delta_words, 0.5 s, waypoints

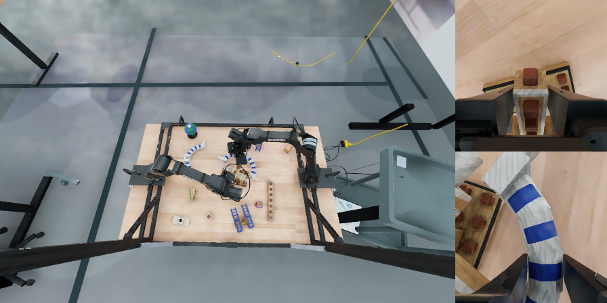R 44 959 418, -34 94 -2, -12 -3 99, 27. L -5 972 225, 18 94 29, -84 0 54, 32. Camera 1046, 0 91 41, 100 0 0

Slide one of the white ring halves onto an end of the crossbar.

R left 5 near 7 tipaway 0 close 27 L right 0 tipaway 0 close 32
